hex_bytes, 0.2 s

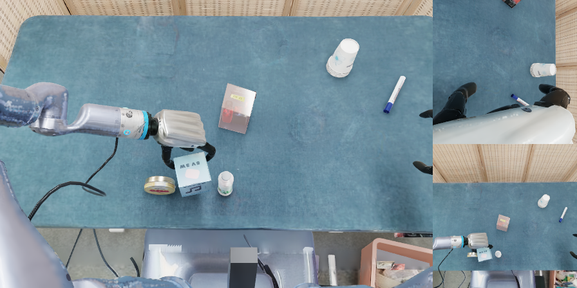R 418 637 286, -39 76 53, 0 -57 82, 90, tips -2 79 135, -9 154 141, -21 78 98, -34 85 78, -49 82 68. L -63 728 280, 7 94 -33, 97 1 22, 67, tips -11 82 132, 0 140 143, 12 81 93, 28 85 80, 45 83 72. Camera 876, 0 91 40, 100 0 0

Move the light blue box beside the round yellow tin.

80080080080080080005B80080080080080080080080080080080080080080080085380F8E283A7FC8B8856800800800800800800800800800800800800800800800
